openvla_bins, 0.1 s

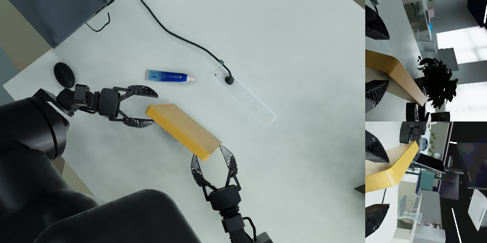R 71 84 783, -33 -93 16, 94 -34 -7, 69. L -82 -38 817, 99 11 2, -10 99 -10, 67. Camera 957, 0 -26 -97

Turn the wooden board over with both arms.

127 127 128 126 132 117 152 129 128 127 136 122 139 152
